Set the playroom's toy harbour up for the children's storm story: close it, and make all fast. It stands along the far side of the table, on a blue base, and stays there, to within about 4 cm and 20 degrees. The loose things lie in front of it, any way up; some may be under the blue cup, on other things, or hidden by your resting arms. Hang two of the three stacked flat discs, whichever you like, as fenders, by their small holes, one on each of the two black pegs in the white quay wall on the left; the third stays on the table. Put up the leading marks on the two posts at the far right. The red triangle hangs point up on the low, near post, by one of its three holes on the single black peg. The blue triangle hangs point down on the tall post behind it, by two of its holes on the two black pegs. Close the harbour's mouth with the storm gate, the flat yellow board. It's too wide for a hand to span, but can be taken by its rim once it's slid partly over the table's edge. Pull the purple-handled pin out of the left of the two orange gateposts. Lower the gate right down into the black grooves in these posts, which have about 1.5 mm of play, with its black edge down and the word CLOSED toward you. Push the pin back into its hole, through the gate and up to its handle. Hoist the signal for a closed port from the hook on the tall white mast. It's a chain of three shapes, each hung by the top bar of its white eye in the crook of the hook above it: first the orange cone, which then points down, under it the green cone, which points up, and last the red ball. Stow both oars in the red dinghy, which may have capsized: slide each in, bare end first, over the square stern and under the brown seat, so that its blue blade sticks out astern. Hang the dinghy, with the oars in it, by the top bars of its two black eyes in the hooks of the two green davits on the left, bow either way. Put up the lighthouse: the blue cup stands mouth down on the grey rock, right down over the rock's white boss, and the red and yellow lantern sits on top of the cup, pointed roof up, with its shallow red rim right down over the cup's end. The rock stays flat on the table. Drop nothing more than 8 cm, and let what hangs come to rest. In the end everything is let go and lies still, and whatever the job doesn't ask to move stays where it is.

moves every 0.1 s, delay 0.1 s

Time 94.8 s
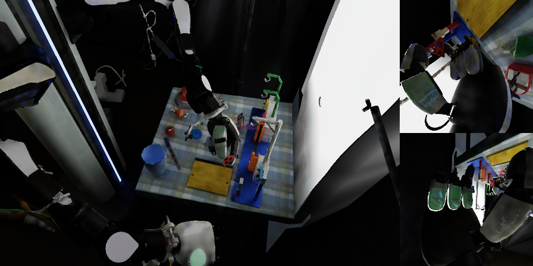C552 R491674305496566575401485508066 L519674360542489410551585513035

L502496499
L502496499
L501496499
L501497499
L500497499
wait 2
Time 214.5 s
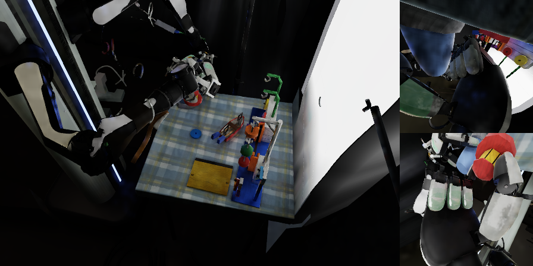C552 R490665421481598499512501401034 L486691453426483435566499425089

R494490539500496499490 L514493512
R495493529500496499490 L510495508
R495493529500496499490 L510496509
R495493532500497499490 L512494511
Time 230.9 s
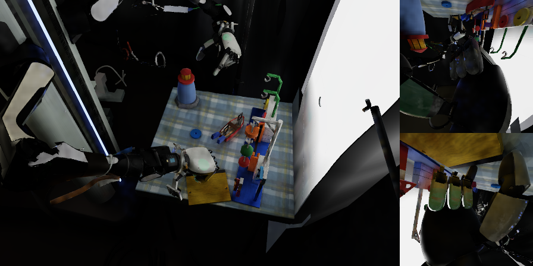C552 R494702365487580559402498480047 L506670465419515443557497418090

R515499510503508498500
R512501509503505498500
R509504506503503498500
R506503506
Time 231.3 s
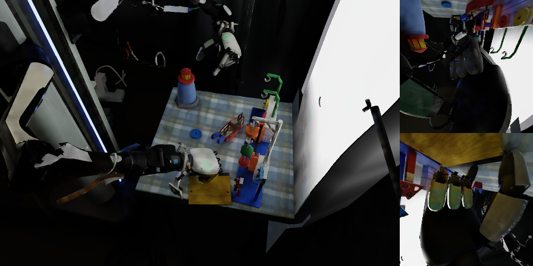C552 R497702365491579561401498488045 L506670465419515443557497418090

R504503507
R504502503
R504502499
R504502495
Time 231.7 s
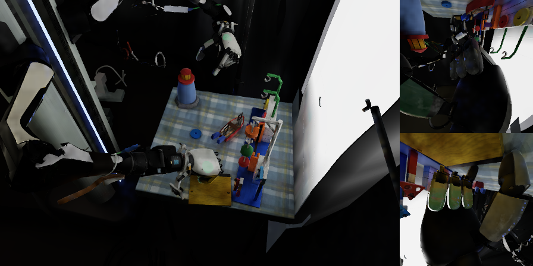C552 R497702365492578562401499488044 L506670465419515443557497418090

R503502491
R502502488499499499500
R501502486498498499500
R500503487497496498500
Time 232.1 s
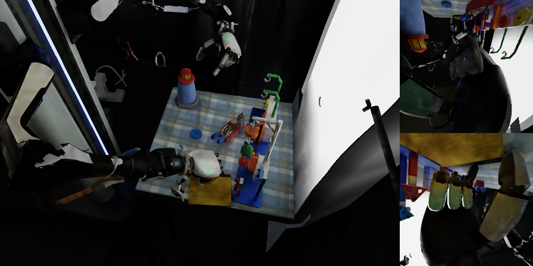C552 R497702365491575565401499487044 L506670465419515443557497418090

R499503485496495498500
R498503484495495499500
R498503484495495499500
R497503485496495500500
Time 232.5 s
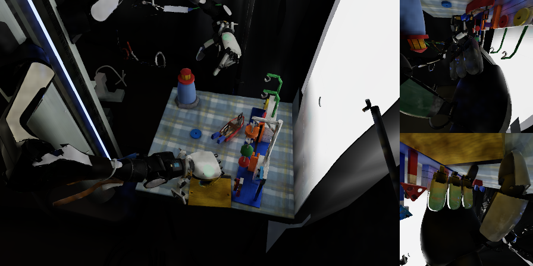C552 R497702363488576564402501482044 L506670465419515443557497418090

R496503487497494500500
R496503488497494500500
R496503489497494500500
R496503490498493500500
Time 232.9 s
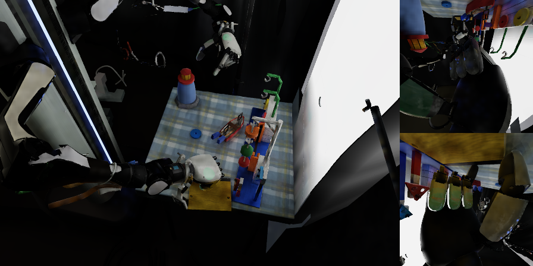C552 R496702359484577562404501474044 L506670465419515443557497418090

R495503490498493500500
R495503490498493500500
R495504490498492500500
R497503493498495500500
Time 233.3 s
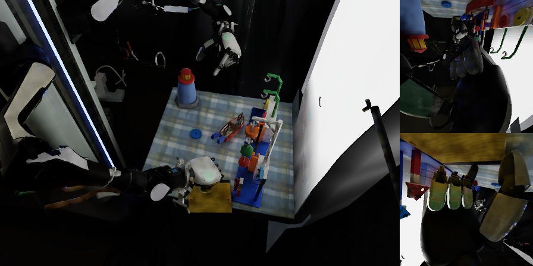C552 R495702357479576561406502466044 L506670465419515443557497418090

R498504495497497500500
R498504498
R498503497
R498503497
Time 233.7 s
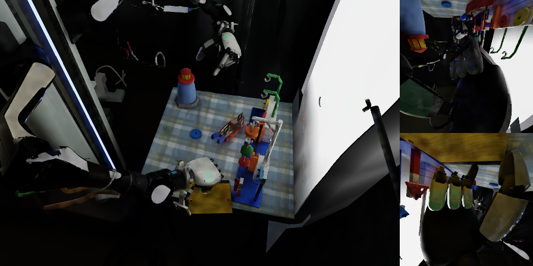C552 R495702356478577560407502464044 L506670465419515443557497418090

R498504498
R498504498
R498504497
R498503497
R500492503
R502481509498500501500
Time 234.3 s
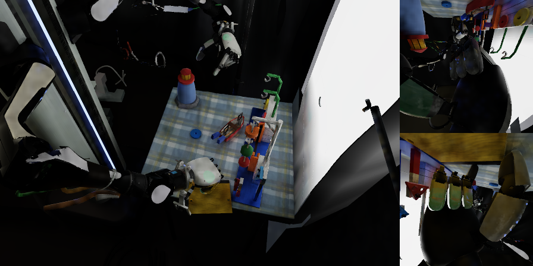C552 R495702355477578558407500463044 L506670465419515443557497418090

R500480510505505504500
R498481513512508506500
R494487511514510508500
R492489508514511508500
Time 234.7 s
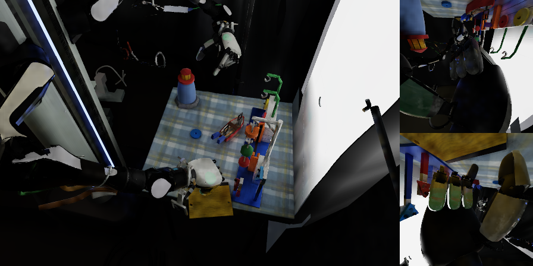C552 R494698354477574563404494473044 L506670465419515443557497418090

R491489507515512508500
R489490505515512509500
R488491503515512510500
R488492502515511509500
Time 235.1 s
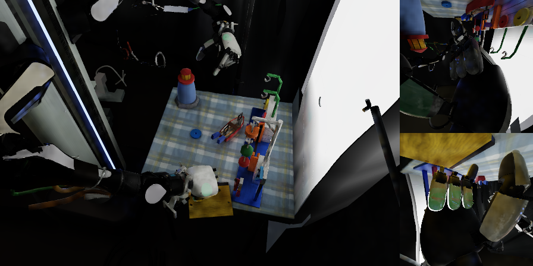C552 R491696352481561577402483489044 L506670465419515443557497418090

R489494501514511509495
R489494500514512509495
R490493500514512509500
R490493500514512509500
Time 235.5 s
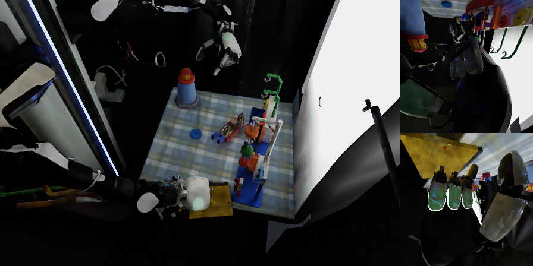C552 R485695349490544589406467506042 L506670465419515443557497418090

R491494500514512508500
R490495500514513508500
R491496500514513508500
R492496499514513509500
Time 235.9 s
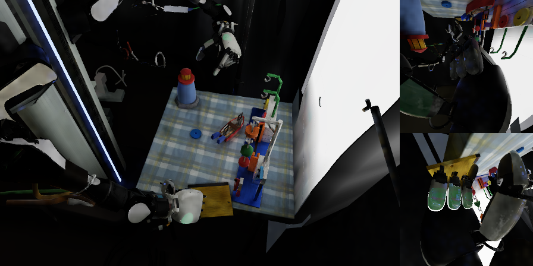C552 R482695346502531595412455517042 L506670465419515443557497418090

R494496499514513508500
R495497499514513508500
R497496499514513508495
R498497499514513507495
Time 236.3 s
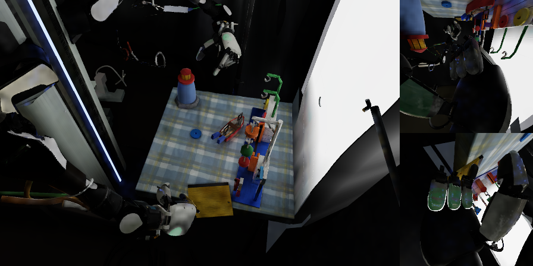C552 R479694341519519596424440526042 L506670465419515443557497418090

R499496500514513507495
R498496500514514507500
R498495501514514507500
R498495501514514507500
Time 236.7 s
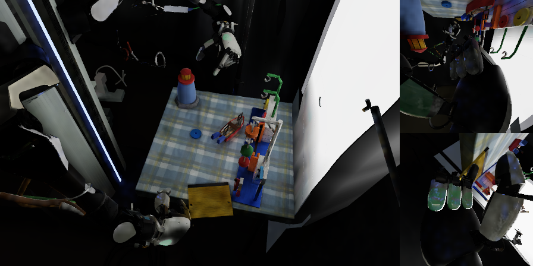C552 R478693336540508591440427532037 L506670465419515443557497418090

R499496499514514507500
R499498498514515507500
R499501498513515507500
R499503499514514507500
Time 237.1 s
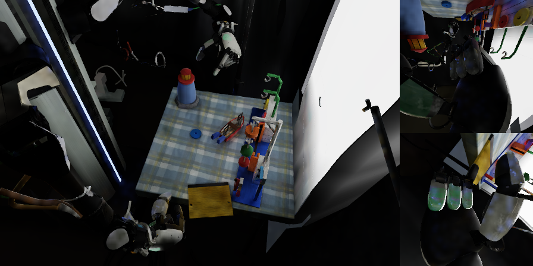C552 R478693332558502581456417534037 L506670465419515443557497418090

R501505499514515506500
R501508499514515506500
R502509499515515506500
R502510499515515506500
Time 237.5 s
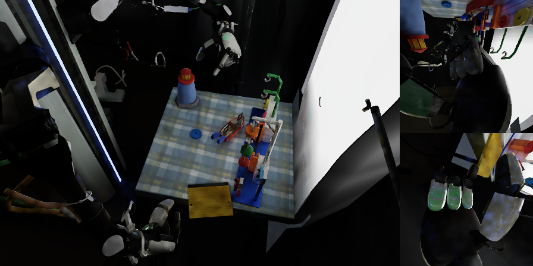C552 R479696327575499566472409530037 L506670465419515443557497418090

R502511499515515506500
R502512499515515506500
R503512500515515505500
R504511500515515505500
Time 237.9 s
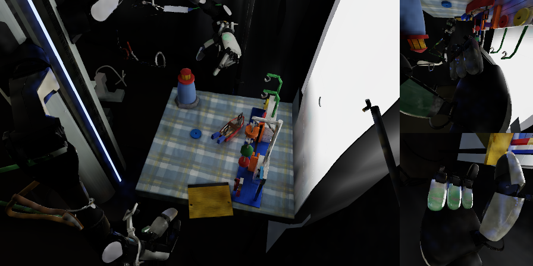C552 R481700322588498547486403522037 L506670465419515443557497418090

R504510502515515505500
R505510504515515505500
R505509507515514505500
R505508509514513504500
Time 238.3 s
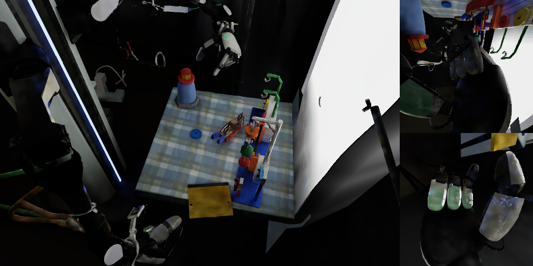C552 R483703319596500528497401511037 L506670465419515443557497418090

R506504513510507502500
R507501516507503500500
R507499517506501499500
R507499517506501499500
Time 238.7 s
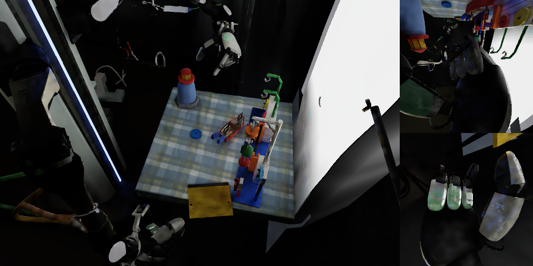C552 R485705319598502520501400506037 L506670465419515443557497418090

R506499518506501499500
R506499518506501499500
R504499516506501500500
R502498514506501500500
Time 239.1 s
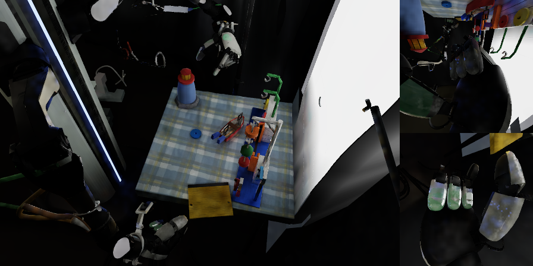C552 R487705321598502519501400505037 L506670465419515443557497418090

R501498513506500499500
R501498512506500499500
R501498511505501499500
R501498511505501499500
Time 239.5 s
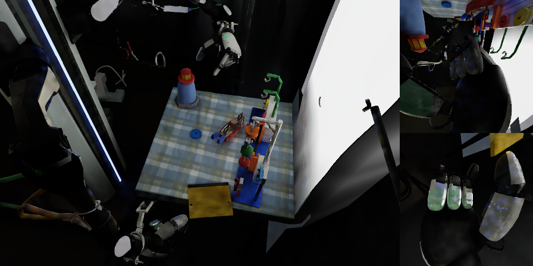C552 R487705321598502519501400504037 L506670465419515443557497418090

R501499509504501499500
R500500506
R500500503
R500500502
